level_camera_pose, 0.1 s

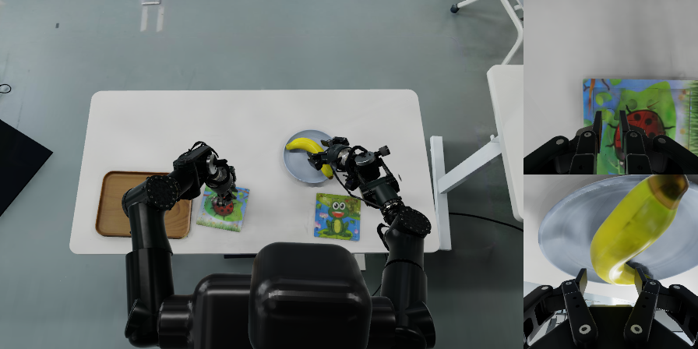R 185 1246 517, -43 74 51, -76 0 -65, 62. L -92 1254 362, 25 97 -4, -19 1 -98, 21. Camera 1296, 0 95 32, 100 0 0
R546811379457574551424500435062 L477814341525597496481501402021

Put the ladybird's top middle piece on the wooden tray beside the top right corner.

R547809379457574551424500435063 L477813341525597496481500402020
